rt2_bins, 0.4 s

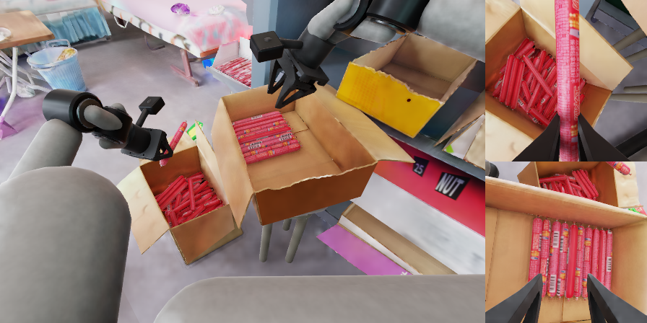R 493 -13 606, 9 45 -89, 91 32 25, 39. L 505 249 439, 44 -37 -82, -38 -90 19, 14. Base. Camera 64 58 864, 69 0 -72, -1 -100 0

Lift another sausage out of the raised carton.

0 112 106 107 113 156 114 141 128 123 90 129 134 163 238 128 128 128
